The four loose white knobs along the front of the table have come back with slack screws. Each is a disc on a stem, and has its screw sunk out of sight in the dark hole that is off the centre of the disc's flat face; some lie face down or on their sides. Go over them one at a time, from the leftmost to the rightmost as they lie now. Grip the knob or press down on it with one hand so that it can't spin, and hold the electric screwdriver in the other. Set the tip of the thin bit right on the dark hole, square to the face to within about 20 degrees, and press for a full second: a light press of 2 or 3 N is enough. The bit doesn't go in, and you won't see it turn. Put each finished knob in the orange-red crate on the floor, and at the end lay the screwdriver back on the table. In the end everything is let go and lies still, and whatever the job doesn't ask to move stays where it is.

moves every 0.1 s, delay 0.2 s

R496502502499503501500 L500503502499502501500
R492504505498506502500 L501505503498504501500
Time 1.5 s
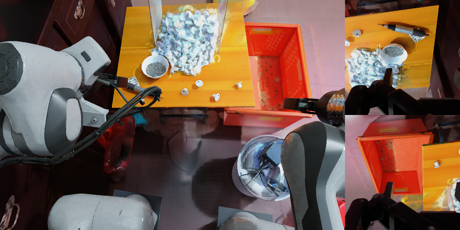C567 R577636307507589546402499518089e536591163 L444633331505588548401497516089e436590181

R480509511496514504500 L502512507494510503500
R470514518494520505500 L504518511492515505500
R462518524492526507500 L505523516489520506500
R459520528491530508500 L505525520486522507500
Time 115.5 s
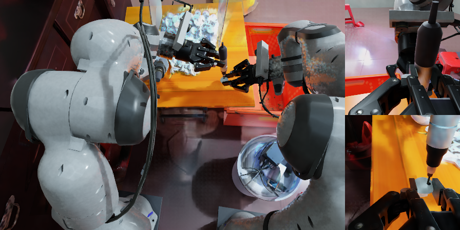C567 R537691362417554516518498598029e559578267 L535663365595519476475500403026e459579285

R496490498499498503490
R497490498499498503490
R497490498499498503490
R497490498499498503490
R497490498499498503490
R496490498499498503490
R497490498499498502490
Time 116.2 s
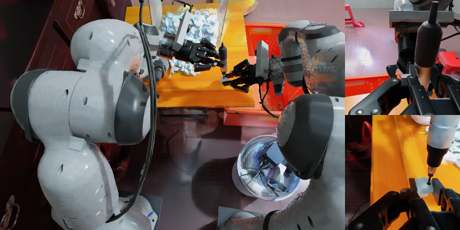C567 R537691362417553515517499598029e559578267 L534663365595519476475501403026e458579285

R497491498
R497491498
R497491498
R497491498
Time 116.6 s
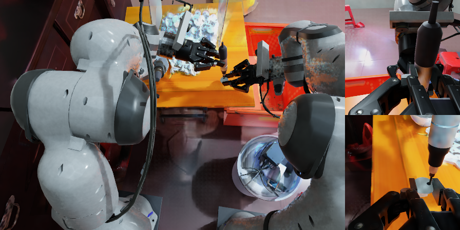C567 R537691362416553515517499598029e560578267 L534663365595519476475501403026e458579285

R497491498
R497492498
R497493499 L500502500
R497493499 L500503500
R497494499 L500503500
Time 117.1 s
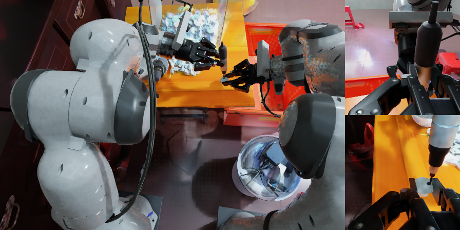C567 R537690362416553514516499599029e560578267 L534662365595518476475501403026e458579285

R497494499 L500503500
R497494499 L500503500
R497494499 L500503500
R497494499 L500503500
R497494499 L500503500
R497494499 L500503500
R497494500 L500504500
R497495500 L500504500
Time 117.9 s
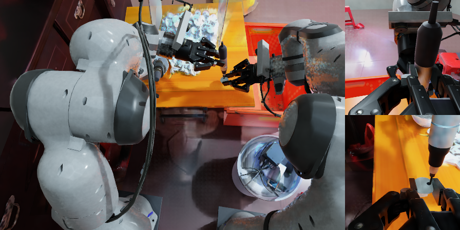C567 R537690362416553514516500599029e560578267 L534662365595518476475501403026e458579285

R498495499 L500505499
R498496499 L500505499
R498496499 L500506499
R498496499 L500506499
R498496499 L500506499
R498496499 L500506499
R498496499 L501506499
R499496499 L501506499
R499497499 L501506499
R499497499 L501506499
R499498499 L501507499
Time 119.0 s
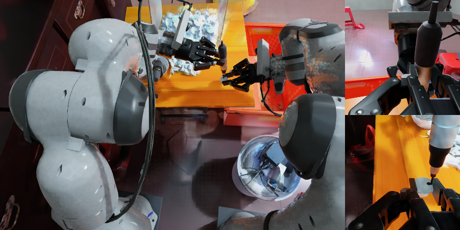C567 R537689362416552513516500599029e560578267 L534661365595518476475502403026e458579285

R499498499 L501508499
R499499499 L501508499
L501508499
L499502498
L497496497
L497496497
L497498496
R501503499 L498500496
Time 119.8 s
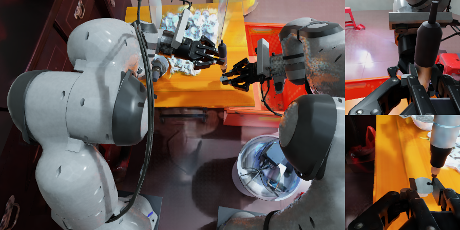C567 R536688362416552513515500599029e560577266 L534660365596518476476502403026e458578284

R501505499 L498506495
R501506499 L499510495
R501506499 L499513495
R501506499 L499516495
R501505499 L500518496
R501505500 L500517496
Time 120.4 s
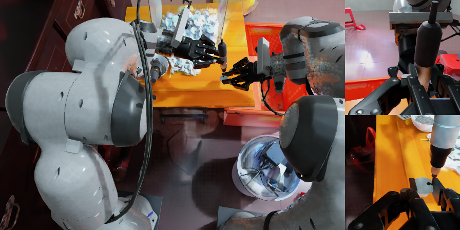C567 R536687362415552513515500599029e560577266 L534659365596517476476502403026e458578284

R501504501 L500517497
R501504501 L500516497
R502503501 L500516498
R502503502 L500516498
R502503502 L500516498
R502503502 L500516498
R502503502 L500516498
R502503502 L500516498
R502503502 L500516498
R502503502 L500516498
R502503502 L500515498
R502503502 L500515498
R502502502 L500515498
R502505502 L500512498
R502508502 L499509498
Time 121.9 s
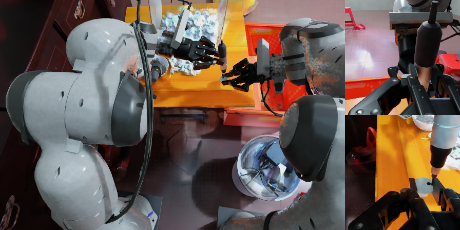C567 R536688361415552513516501599029e560577266 L534661365596517476476501403026e458578284

R502508502 L499509498
R502508502 L499509498
R502507502 L499509498
R502507503 L499509498
R502506503 L499508498
R502505503 L499507498
R502504503 L499505498
R502503504 L499504498
R502502504 L499503499
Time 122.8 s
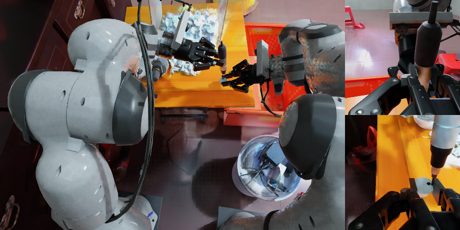C567 R536690361415552513515501599029e560578267 L534662365595518476476500403026e458579285

R502501504 L499503499
R502501504 L499503499
R502501504 L499503499
R502501504 L499503499
R502501504 L499503499
R502501504 L498502499
R501500503 L498502499
R501500503 L498502499
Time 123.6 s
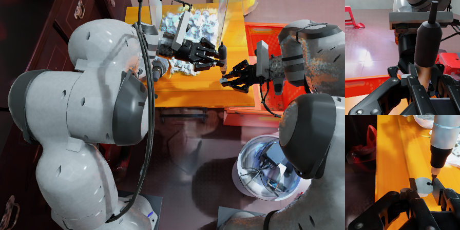C567 R536690361416552513515501599029e560578267 L534662364595518476476501403026e458579285

R502500503 L498501499
R502500503 L498501499
R502499503 L498501499
R502499503 L498501499
R502499503 L498501499
R502499503 L498501499
R502499503
R502499503
R502499503 L499496500
R502499503 L499491501
R502499503 L499487501
R502499503 L498483500
R501500502 L498482500
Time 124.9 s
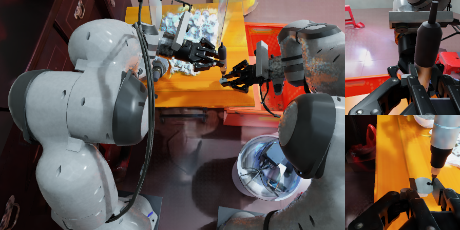C567 R536690361416552513515500599029e560578267 L534662365595519476476501403026e458579285

L498481499
R501502499 L498482499
R501503497 L499483498
R501503497 L500484498
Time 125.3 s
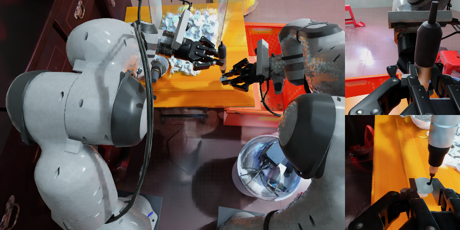C567 R536689363416552514516499599029e560578267 L534661365595520476475503403026e458578284

R500504496 L500484498
R500504496 L500484498
R500504496 L500484499
R500504496 L500484499
R500504495 L500484499
R499505495 L501485499
